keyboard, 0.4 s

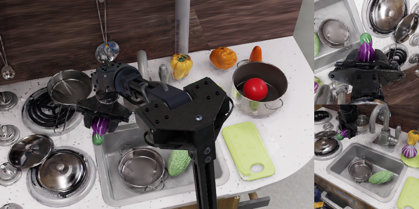R -106 782 582, -21 97 10, -97 -22 9, 32. Camera 937, 0 78 62, 100 0 0

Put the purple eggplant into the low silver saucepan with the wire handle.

> a27 r7 w37 i1 q3 x7
